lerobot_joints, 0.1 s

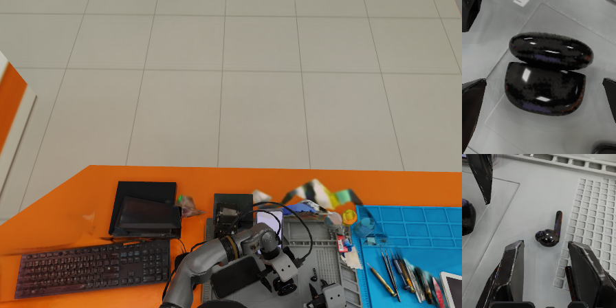R joints 40 -20 -33 -37 21 28 46, 170 -245 24, 78 27 -56, 32 -95 -2, 32. L joints -84 -1 -80 44 -31 -1 -78, 179 -146 32, -56 -37 -74, -56 83 1, 82. Camera 30 -11 1066, 47 2 -88, 3 -100 -1
{"right_j1.pos": 40.0, "right_j2.pos": -20.5, "right_j3.pos": -32.6, "right_j4.pos": -37.4, "right_j5.pos": 20.6, "right_j6.pos": 27.8, "right_j7.pos": 46.1, "right_grip.pos": 39, "left_j1.pos": -83.8, "left_j2.pos": -0.8, "left_j3.pos": -79.8, "left_j4.pos": 43.6, "left_j5.pos": -30.6, "left_j6.pos": -0.8, "left_j7.pos": -78.3, "left_grip.pos": 100}

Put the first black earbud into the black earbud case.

{"right_j1.pos": 38.7, "right_j2.pos": -20.8, "right_j3.pos": -31.4, "right_j4.pos": -36.3, "right_j5.pos": 19.6, "right_j6.pos": 27.9, "right_j7.pos": 45.3, "right_grip.pos": 38, "left_j1.pos": -84.6, "left_j2.pos": -0.8, "left_j3.pos": -83.9, "left_j4.pos": 43.9, "left_j5.pos": -34.0, "left_j6.pos": -2.0, "left_j7.pos": -76.1, "left_grip.pos": 100}
